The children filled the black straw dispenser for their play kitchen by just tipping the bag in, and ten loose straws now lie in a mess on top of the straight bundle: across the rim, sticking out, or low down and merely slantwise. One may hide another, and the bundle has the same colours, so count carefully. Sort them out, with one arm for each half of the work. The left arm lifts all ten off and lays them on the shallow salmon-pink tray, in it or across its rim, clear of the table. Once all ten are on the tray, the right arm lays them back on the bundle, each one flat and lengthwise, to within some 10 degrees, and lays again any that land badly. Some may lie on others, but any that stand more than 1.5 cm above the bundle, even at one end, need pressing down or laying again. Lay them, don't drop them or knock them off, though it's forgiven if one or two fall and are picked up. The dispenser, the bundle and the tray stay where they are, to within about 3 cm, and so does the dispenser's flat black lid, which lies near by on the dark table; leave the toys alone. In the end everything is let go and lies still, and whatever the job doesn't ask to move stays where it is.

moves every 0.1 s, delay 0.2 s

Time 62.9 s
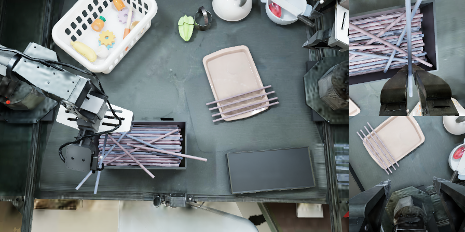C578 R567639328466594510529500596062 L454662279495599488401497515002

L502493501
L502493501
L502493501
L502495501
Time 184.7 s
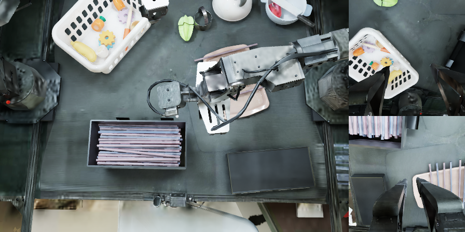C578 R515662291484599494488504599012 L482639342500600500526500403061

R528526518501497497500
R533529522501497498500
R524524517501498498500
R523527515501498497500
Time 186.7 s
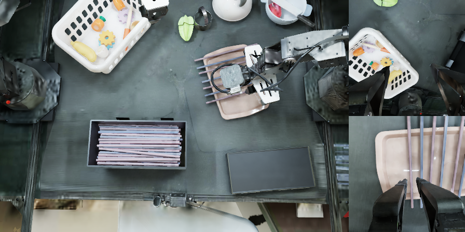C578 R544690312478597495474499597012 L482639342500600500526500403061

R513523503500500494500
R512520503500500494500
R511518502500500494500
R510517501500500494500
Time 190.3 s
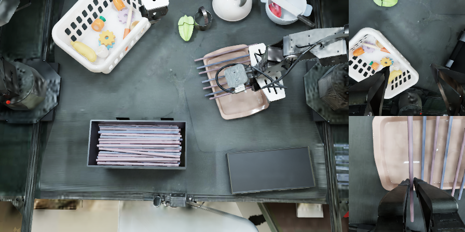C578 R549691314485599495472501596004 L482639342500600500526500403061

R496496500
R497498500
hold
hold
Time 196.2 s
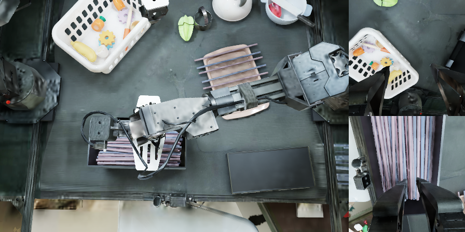C578 R480663273485599501503500600012 L482639342500600500526500403061

R500497500
hold
hold
hold
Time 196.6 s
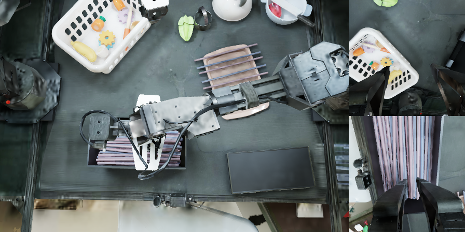C578 R480662273484599500503500600012 L482639342500600500526500403061

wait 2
R512498508500498501500
R524497517500496500500
R522498516
R524504521500498499500
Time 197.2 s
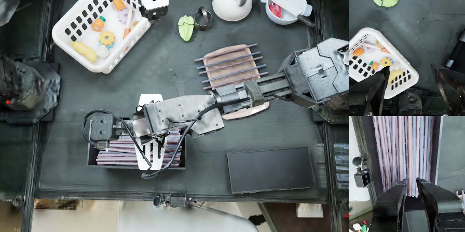C578 R484660274482598500499500600012 L482639342500600500526500403061

R529508525501498498500
R533507528500498498500
R524508522
R525511522500500498500
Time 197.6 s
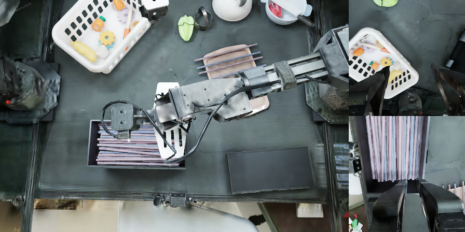C578 R493658281482598499494500600012 L482639342500600500526500403061

R529514523500499498500
R534515526500498498500
R526514522
R526517522500499497500
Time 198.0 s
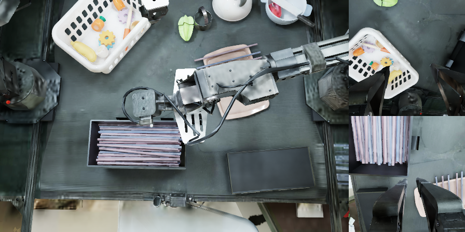C578 R503659288481598499491500600012 L482639342500600500526500403061

R530520523500498497500
R533521525500498497500
R526519521500500497500
R526522521500500496500
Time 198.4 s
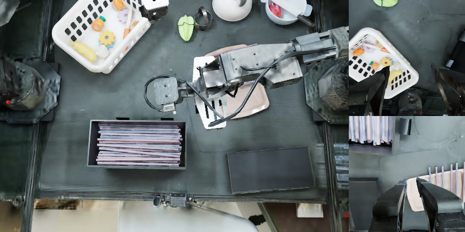C578 R513661295481598498487499599012 L482639342500600500526500403061

R529525521500499496500
R532529524500498496500
R526525520500499497500
R526528519500500497500
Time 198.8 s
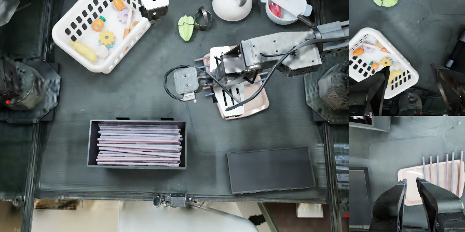C578 R522666302482598498484499599012 L482639342500600500526500403061

R528532519500499496500
R531535521499498496500
R525531517499500496500
R524533516499500496500
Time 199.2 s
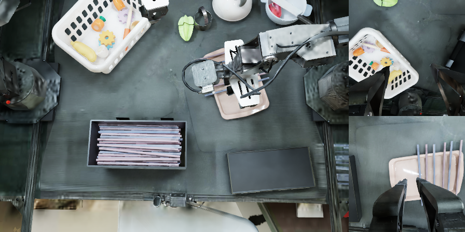C578 R530672308481598498480498598012 L482639342500600500526500403061

R525538516499499495500
R527541517499499495500
R523535514499500496500
R519533511499500496500
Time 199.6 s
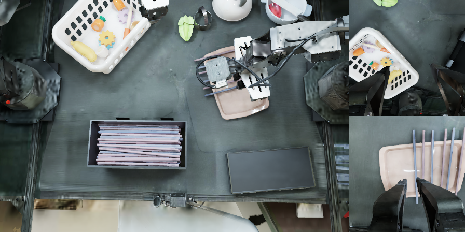C578 R538680313482598497476499597012 L482639342500600500526500403061

R517532509499500496500
R515531508499501495500
R514529507499501495500
R513527505499501495500
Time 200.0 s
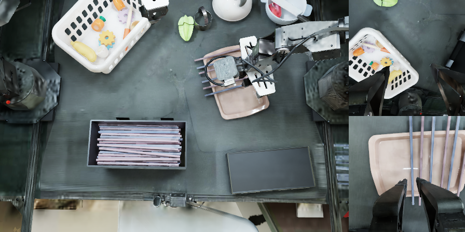C578 R541686317481598497474498597012 L482639342500600500526500403061

R513525505499501494500
R513524504499501494500
R512523504498501494500
R513523503498501494500
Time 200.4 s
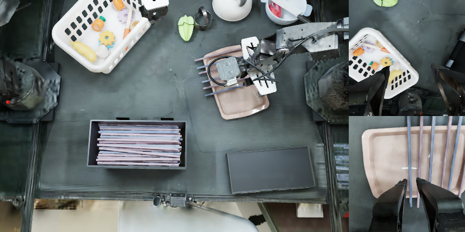C578 R543690318481598497473497596012 L482639342500600500526500403061

R513522503498502494500
R512521503499502494500
R511518502499502494500
R510516501499502494500
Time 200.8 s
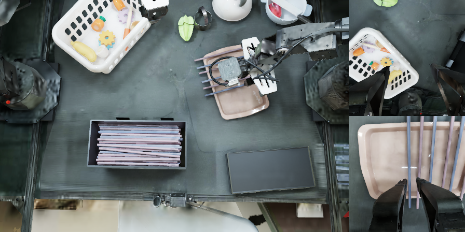C578 R544693319481598497472498596012 L482639342500600500526500403061

R510516501499502494500
R510516501498502494500
R510516500498502494500
R507511501499502496500
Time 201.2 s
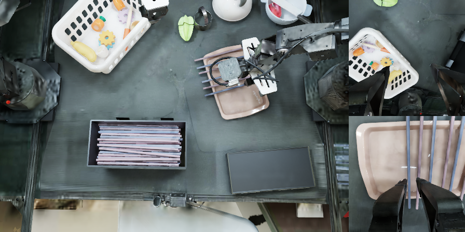C578 R545694319482598497472498596012 L482639342500600500526500403061

R504506500
R502503500
R501502500
hold
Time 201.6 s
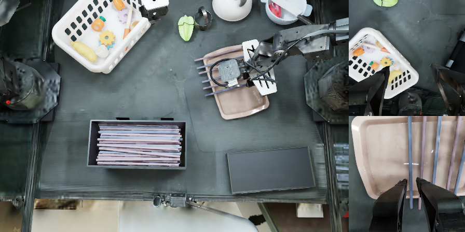C578 R546696319485599496473500596012 L482639342500600500526500403061

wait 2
R500512500
R500523500
R501523500
R500518500
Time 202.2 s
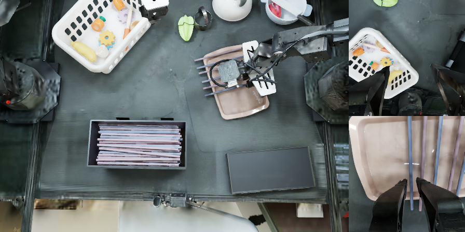C578 R547700319486599496474500597012 L482639342500600500526500403061

R500509501
R501503500
hold
hold
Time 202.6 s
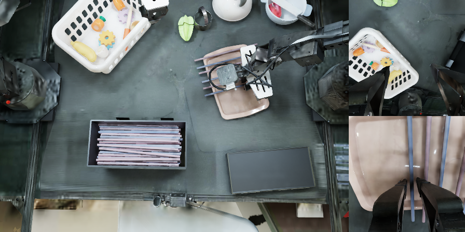C578 R547705319485599496474500597012 L482639342500600500526500403061

R500499500
hold
R501499500500499499488
R500498500500500500488
R499492500
R499486500
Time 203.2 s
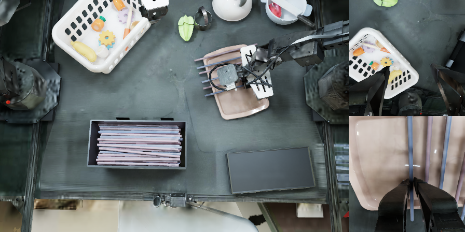C578 R547705319486599496474500597003 L482639342500600500526500403061

R497465500
R496446501
R495457501
R496477501
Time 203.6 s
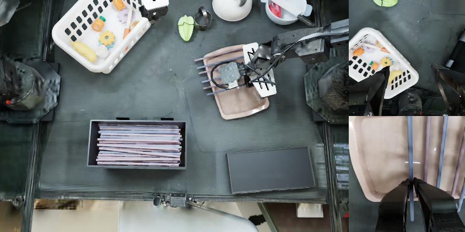C578 R548696319487599496474501596003 L482639342500600500526500403061

R496492501
R495494502
R494495501
R494495501
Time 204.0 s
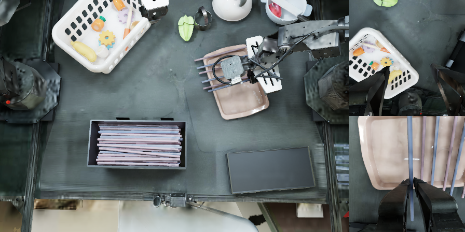C578 R548691319487599496473501596003 L482639342500600500526500403061

R496496501
R498498500
hold
hold
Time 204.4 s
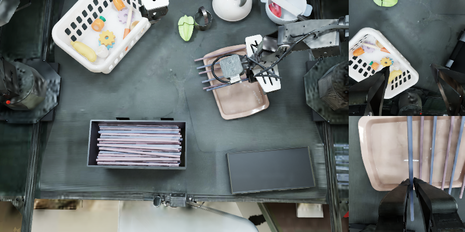C578 R547690319486599496474500597003 L482639342500600500526500403061

hold
R488493493500501500497
R476487486499503500497
R482492486
R480492484499501498497
R475489483
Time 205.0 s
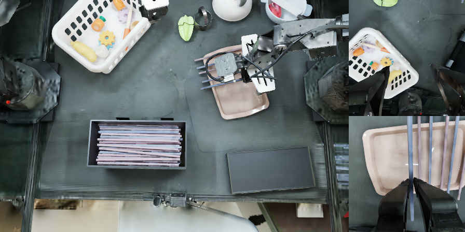C578 R541686317484599496478501597003 L482639342500600500526500403061

R471487479499501499497
R469486478499502499497
R469485479
R468484479500501499497
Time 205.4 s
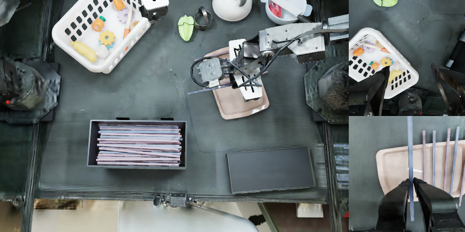C578 R531681311485599495482502598003 L482639342500600500526500403061

R479491485
R479490485500501499497
R474488483499502499497
R469485480499502499497
